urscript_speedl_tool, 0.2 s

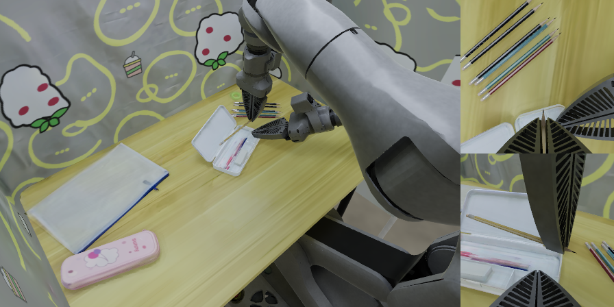R 90 698 744, -87 46 20, 22 -1 98, 0. L 76 647 769, 1 100 6, 75 3 -66, 5. Camera 722, 1 73 68, 100 -1 0

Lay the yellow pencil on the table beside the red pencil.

speedl(in_tool([0.000, 0.000, 0.000, 0.00, 0.00, 0.00]), a=5) # right
rq_move(255) # right
speedl(in_tool([0.081, 0.028, -0.018, 0.04, 0.03, 0.63]), a=5) # left
rq_move(252) # left
